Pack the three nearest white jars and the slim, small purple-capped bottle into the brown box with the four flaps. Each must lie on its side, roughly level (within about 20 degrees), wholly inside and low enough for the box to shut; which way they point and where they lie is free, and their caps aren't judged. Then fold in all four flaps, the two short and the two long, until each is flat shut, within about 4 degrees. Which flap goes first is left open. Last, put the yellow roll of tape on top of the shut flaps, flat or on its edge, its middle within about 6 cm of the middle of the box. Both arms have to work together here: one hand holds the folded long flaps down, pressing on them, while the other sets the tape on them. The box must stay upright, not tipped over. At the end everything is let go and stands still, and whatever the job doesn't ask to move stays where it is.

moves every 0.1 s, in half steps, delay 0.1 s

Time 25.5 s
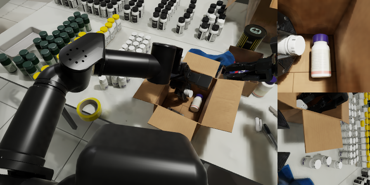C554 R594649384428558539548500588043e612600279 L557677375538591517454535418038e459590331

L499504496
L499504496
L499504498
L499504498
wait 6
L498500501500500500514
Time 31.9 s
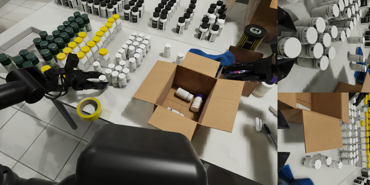C554 R594649384428558539548500588043e612600279 L460673393575551541548500412050e376603297

L500500500500500500488
L500500500500500500488
L500500500500500500488
L500500500500500500488
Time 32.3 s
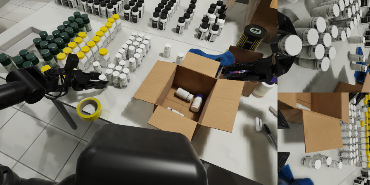C554 R594649384428558539548500588043e612600279 L460674393575551541548500412038e376603297

L500500500500500500494
L500500500500500500494
L500480500500500500494
L500458500500500500504
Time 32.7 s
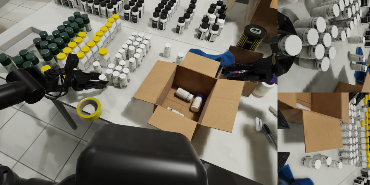C554 R594649384428558539548500588043e612600279 L460674392575551541548500412038e376603297

L510416499501504502500
L518386499503506503500
L552380492507516504500
L577396479506526509500
